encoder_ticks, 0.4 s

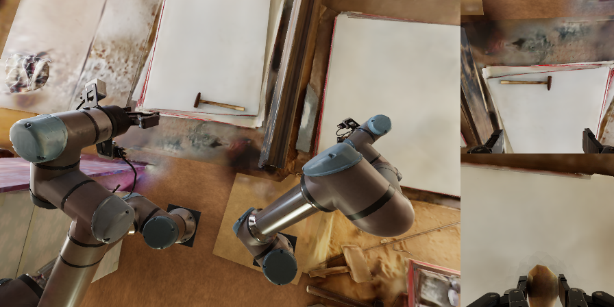R joints 53 -50 105 -144 -90 -44, 556 -474 37, -1 0 -100, -13 99 0, 38. L joints 72 -127 111 -104 -81 -15, 374 283 564, 52 -1 -86, 0 100 -1, 88. Camera 213 -87 1136, 16 15 -98, 23 -97 -11
2653,1478,3241,410,1019,1552,38,2873,599,3314,870,1121,1881,88

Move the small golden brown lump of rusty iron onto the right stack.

2631,1476,3269,379,1020,1501,0,2873,599,3314,870,1121,1881,88
